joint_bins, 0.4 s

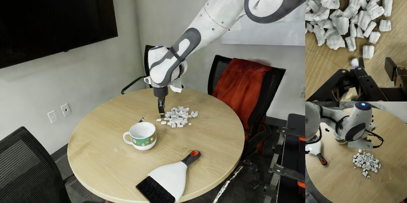R joints -6 59 0 -78 -1 137 -36, 721 -69 68, 0 0 -100, -49 87 0, 39. Camera 267 577 581, 55 -69 -48, -81 -57 -11

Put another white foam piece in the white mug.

128 138 128 134 128 132 128 114
